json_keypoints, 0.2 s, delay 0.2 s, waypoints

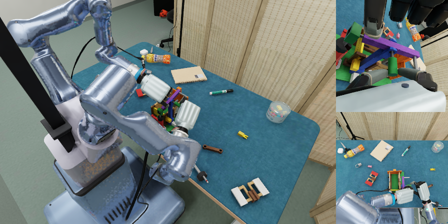R 341 -146 171, 41 80 -44, 71 2 71, 15, tips -6 78 131, -4 118 139, -12 86 85, -30 85 81, -49 91 78. L 286 -97 193, 35 -6 -93, 1 -100 7, 22, tips -8 72 134, -6 119 141, 5 86 86, 23 87 81, 41 93 79. Camera -130 -521 780, 49 47 -73, 68 -73 0
{"right": {"points": [292.0, -242.2, 223.7, 328.9, -146.4, 158.9, 353.9, -145.7, 184.0], "thumb": [-5.9, 77.7, 131.4], "index": [-4.0, 117.6, 138.7], "middle": [-12.1, 86.0, 85.1], "ring": [-30.1, 85.5, 80.6], "little": [-49.2, 91.0, 77.9]}, "left": {"points": [243.7, -90.5, 305.2, 286.1, -118.5, 194.4, 285.5, -76.5, 191.6], "thumb": [-8.1, 71.6, 133.8], "index": [-6.0, 118.7, 140.7], "middle": [4.7, 86.0, 85.6], "ring": [22.6, 87.0, 81.0], "little": [41.2, 93.4, 78.5]}}

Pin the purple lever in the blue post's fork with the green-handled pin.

{"right": {"points": [291.7, -241.7, 223.8, 334.2, -146.0, 164.3, 348.3, -145.6, 178.4], "thumb": [-5.8, 76.9, 131.7], "index": [-3.9, 116.5, 138.2], "middle": [-12.1, 85.9, 85.2]}, "left": {"points": [257.6, -62.0, 315.2, 292.8, -97.2, 203.5, 288.0, -50.9, 197.3], "thumb": [-8.1, 72.4, 133.6], "index": [-6.0, 118.0, 140.4], "ring": [22.6, 87.0, 81.1]}}
